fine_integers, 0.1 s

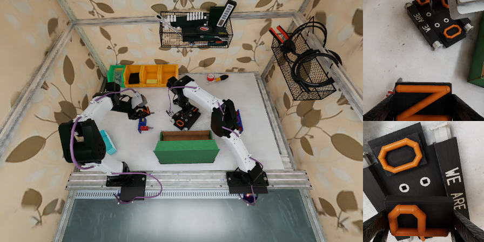R 367 12 82, 3 2 -100, 82 58 3, 53. L 335 221 152, 25 -65 -71, -94 -35 0, 53. Camera -114 -4 840, 49 3 -87, 0 -100 -4
36656,1216,8212,14379,27773,469,5349,33476,22126,15201,21114,-14627,8634,5302

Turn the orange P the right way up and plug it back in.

36086,667,8349,20582,23735,126,4628,33484,22131,15202,21111,-14629,8631,4632
